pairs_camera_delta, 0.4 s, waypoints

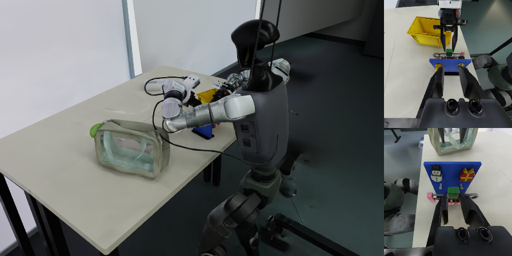R 82 -74 1420, -62 74 -27, -71 -37 60, 20. L 24 -93 1334, 55 28 79, 70 36 -62, 24. Camera 760, 0 -86 -52

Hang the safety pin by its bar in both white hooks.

R: position x=-4 y=+3 z=-5 rotation rx=+0.0 ry=+0.5 rz=-0.1 grip=-13 | L: position x=+18 y=+8 z=+26 rotation rx=+0.1 ry=+0.0 rz=+0.0 grip=-1
